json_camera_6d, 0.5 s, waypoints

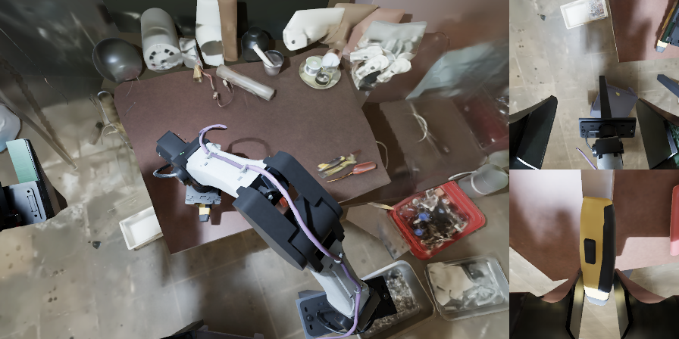R -129 89 749, -7 30 95, 100 5 6, 32. L -326 54 404, -9 -11 99, 98 -20 7, 87. Camera 800, 0 -38 -93
{"right": {"position": [-0.129, 0.089, 0.749], "rotation": [0.026, -0.954, 0.299, 0.997, 0.046, 0.058], "gripper": 0.032}, "left": {"position": [-0.326, 0.054, 0.404], "rotation": [-0.193, -0.973, -0.123, 0.977, -0.203, 0.072], "gripper": 0.087}}

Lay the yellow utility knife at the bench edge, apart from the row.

{"right": {"position": [-0.191, 0.119, 0.747], "rotation": [-0.179, -0.943, 0.282, 0.979, -0.143, 0.144], "gripper": 0.000}, "left": {"position": [-0.326, 0.054, 0.404], "rotation": [-0.193, -0.973, -0.123, 0.977, -0.203, 0.072], "gripper": 0.087}}
